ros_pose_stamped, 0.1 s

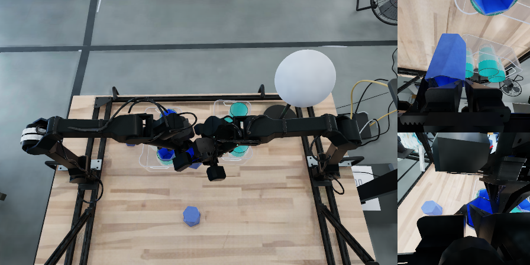R -6 36 224, -15 69 -70, 97 24 4, 6. L 50 45 221, 14 -65 -75, 97 25 -4, 3. Camera -285 20 1018, 43 0 -90, -1 -100 -1
right_pose: {position: {x: -0.0056, y: 0.0359, z: 0.2236}, orientation: {x: -0.561, y: -0.733, z: -0.250, w: 0.293}}
right_gripper: {position: 0.0061}
left_pose: {position: {x: 0.0503, y: 0.0453, z: 0.2209}, orientation: {x: 0.568, y: 0.744, z: -0.231, w: 0.267}}
left_gripper: {position: 0.0035}

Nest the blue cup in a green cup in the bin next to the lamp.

right_pose: {position: {x: -0.0060, y: 0.0357, z: 0.2234}, orientation: {x: -0.561, y: -0.733, z: -0.250, w: 0.293}}
right_gripper: {position: 0.0000}
left_pose: {position: {x: 0.0492, y: 0.0467, z: 0.2220}, orientation: {x: 0.568, y: 0.744, z: -0.231, w: 0.267}}
left_gripper: {position: 0.0260}
